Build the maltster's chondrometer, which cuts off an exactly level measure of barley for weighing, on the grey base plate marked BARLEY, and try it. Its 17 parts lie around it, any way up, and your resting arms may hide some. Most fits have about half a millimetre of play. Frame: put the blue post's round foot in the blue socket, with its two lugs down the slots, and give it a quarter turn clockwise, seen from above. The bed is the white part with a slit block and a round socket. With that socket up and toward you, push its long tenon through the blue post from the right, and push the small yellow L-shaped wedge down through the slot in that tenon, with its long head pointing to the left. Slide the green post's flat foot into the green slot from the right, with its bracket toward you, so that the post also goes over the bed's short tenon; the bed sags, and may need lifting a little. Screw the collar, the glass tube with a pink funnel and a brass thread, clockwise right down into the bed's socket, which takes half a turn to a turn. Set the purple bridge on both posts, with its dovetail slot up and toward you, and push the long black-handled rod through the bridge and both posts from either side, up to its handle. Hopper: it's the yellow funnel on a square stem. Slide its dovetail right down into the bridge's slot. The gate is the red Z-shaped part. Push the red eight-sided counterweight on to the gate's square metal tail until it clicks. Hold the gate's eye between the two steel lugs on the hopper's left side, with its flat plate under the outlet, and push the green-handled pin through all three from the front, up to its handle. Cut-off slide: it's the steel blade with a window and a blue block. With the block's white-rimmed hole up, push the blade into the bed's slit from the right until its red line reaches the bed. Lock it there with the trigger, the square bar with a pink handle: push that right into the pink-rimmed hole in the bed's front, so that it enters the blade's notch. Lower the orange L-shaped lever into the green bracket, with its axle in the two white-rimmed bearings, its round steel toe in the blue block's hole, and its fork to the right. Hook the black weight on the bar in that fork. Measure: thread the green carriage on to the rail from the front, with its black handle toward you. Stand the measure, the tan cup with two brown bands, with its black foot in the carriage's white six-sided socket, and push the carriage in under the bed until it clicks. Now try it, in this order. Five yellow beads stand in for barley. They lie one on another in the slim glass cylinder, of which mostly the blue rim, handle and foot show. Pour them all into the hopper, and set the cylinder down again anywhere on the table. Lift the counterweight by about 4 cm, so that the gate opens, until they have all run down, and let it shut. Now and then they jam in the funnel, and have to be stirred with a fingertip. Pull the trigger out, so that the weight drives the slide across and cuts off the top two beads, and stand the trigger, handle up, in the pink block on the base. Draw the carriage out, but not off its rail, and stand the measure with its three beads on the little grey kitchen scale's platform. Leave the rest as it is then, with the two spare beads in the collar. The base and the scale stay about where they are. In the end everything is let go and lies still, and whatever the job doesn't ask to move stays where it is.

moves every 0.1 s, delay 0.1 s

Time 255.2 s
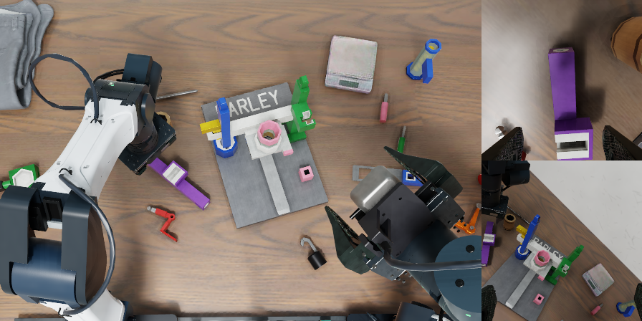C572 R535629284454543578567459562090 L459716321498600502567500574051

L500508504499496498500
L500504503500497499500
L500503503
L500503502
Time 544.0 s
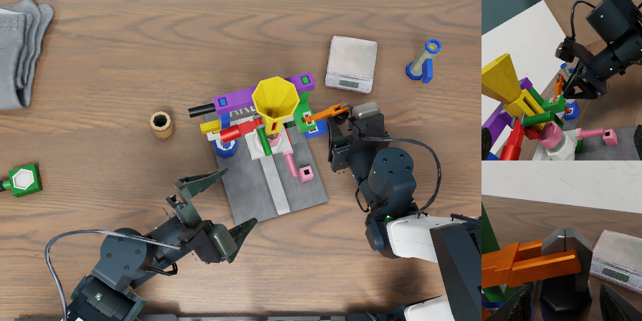C572 R547702338472523593596500528045 L502673292582504557546555430090

R501503500
R503500494
R506499489500501499500
R506495484
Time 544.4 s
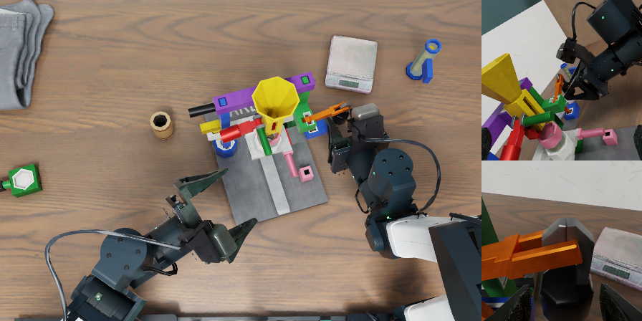C572 R547704336472525593596500528045 L502673292582504557546555430090

R506488485
R505487487
R505490489
R504492491
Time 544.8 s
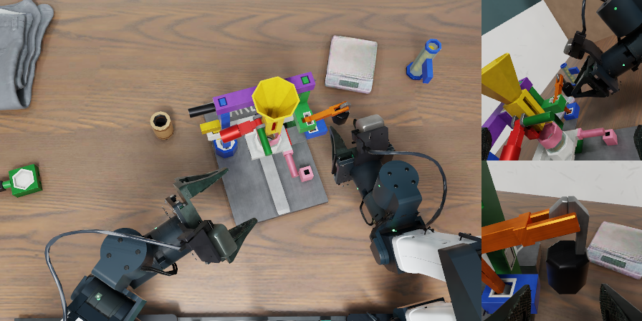C572 R548702331472524593596500528045 L502673292582504557546555430090

R504493492
R504492492
R504493492
R504492494
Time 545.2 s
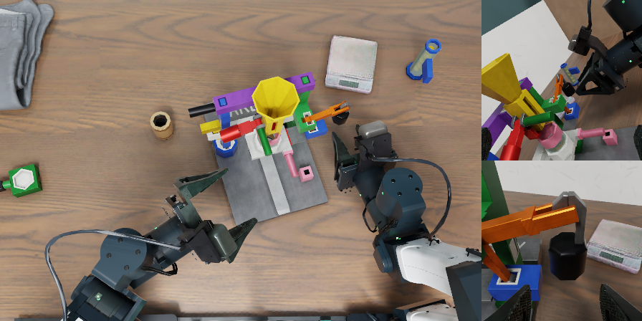C572 R549701328472524593596500528045 L502673292582504557546555430090

R504494496
R503495498
R503496499
R503496500
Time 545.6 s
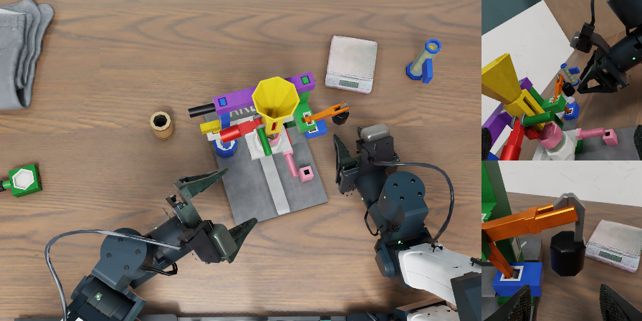C572 R550701328472524593596500528045 L502673292582504557546555430090

R503496500
R502495500
R501496500
R501497500
hold
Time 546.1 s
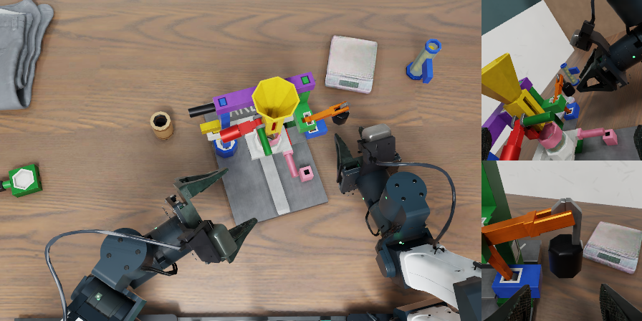C572 R550700328473523593596500528045 L502673292582504557546555430090

hold
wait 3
R522500501499504500500 L488504503493494499468
R543500502499508500500 L477508506486489499468
R553497502500510500500 L469506508483485497485
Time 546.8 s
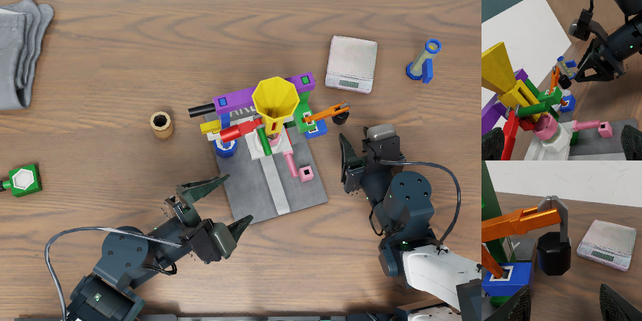C572 R561700328482524595598500519045 L498679292578514562549547427059

R549498502500508500500 L468496508484483494500
R541499503500506500540 L468495508484482492500
R535500504501504500540 L469498508484481492500
R528500506501502500524 L469499508484480492500
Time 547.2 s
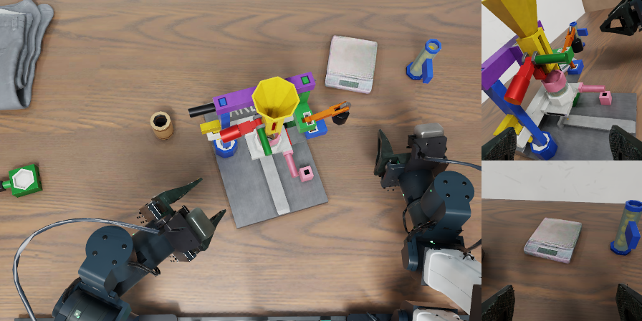C572 R576699329492524597600500508084 L488681294567524571563533429059

R524500508501501500507 L468499508484480492500
R518497509501500500500 L468499508485479491500
R516493511503500499500 L468499508486479491500
R514490511504500499500 L470500507487479491500
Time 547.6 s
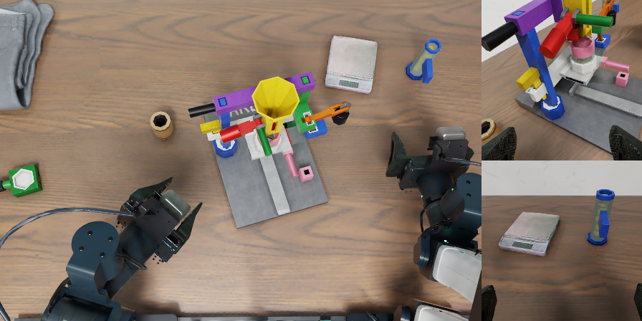C572 R585702329497526596600501503090 L476685296550537579581513443059

R513492510503500499500 L469500507487478491500
R508491510503499499500 L470502507487478490500
R503490510503499499500 L469503507486478490500
R501491510503498499500 L469505507486478490500
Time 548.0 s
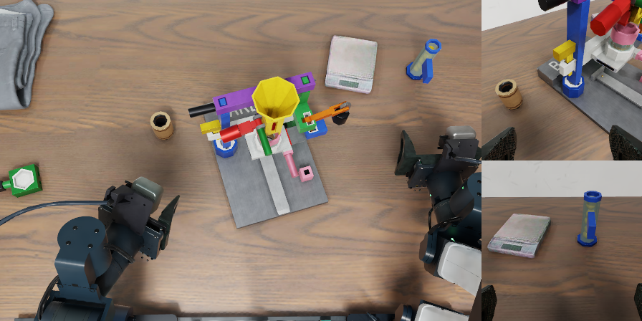C572 R587702329498526597600500502090 L467687297536545582591500460059

R501492510 L470505507487478490500
R501492509 L471505506488478490500
R501491509 L470505506488477490500
R501493507 L469504506488477490500
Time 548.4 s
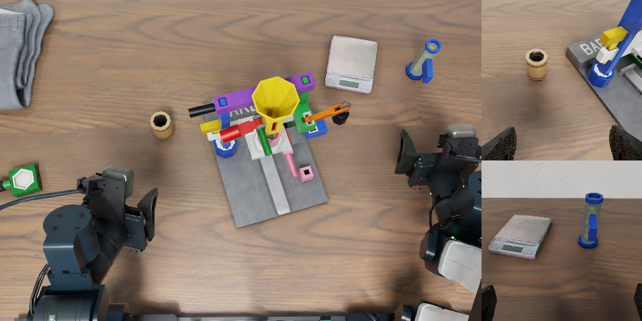C572 R587701330497525597600500503090 L458690299521555581598486483059

R501496504 L469505506488476490500
R500499502 L469505506489476490500
L469506505489476490500
L468505505490476490500
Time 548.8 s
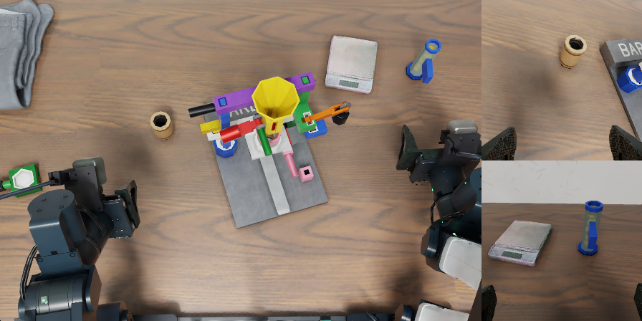C572 R587700331496524597600499504090 L448693301508565575596476511059

L468505505490476490500
L468504505491476490500
L468504505491476490500
L468504505492476490500
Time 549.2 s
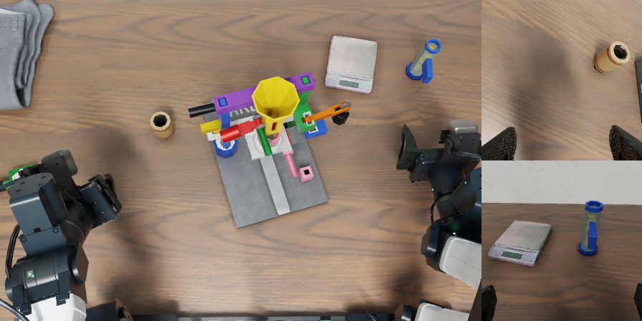C572 R587700331496524597600499504090 L438696302498574567587469538059

L467505505492476490500
L467506504491475490500
L466505505491475490500
L466506505491475490500
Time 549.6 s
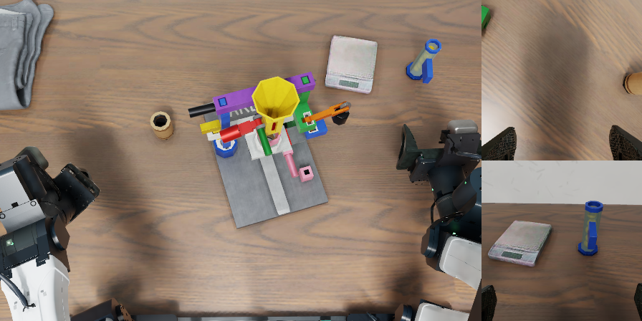C572 R587700331496524597600499504090 L427700304491583555571466562059

L465507505491475490500
L465508504491475491500
L464507505491475491500
L464508504490475491500
